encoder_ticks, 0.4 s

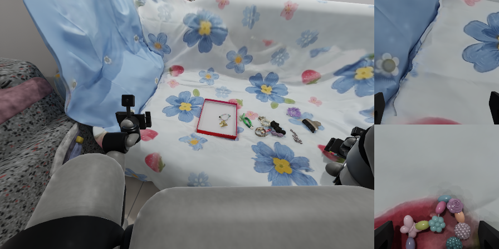R joints -16 28 46 -51 2 38 -18, 440 -679 27, 49 -42 -76, -65 -76 -1, 71. L joints 23 19 14 -141 17 46 -2, 540 272 181, 93 1 -37, 1 -100 0, 89. Torso joints 302. Base. Camera 60 62 617, 69 -1 -72, -1 -100 1
1869,2366,2577,1469,2072,2478,1844,71,2310,2261,2207,448,2242,2577,2022,89,302,0,0,2048

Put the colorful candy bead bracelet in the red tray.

1859,2372,2570,1488,2078,2462,1848,71,2310,2261,2207,448,2242,2577,2022,89,302,0,0,2048
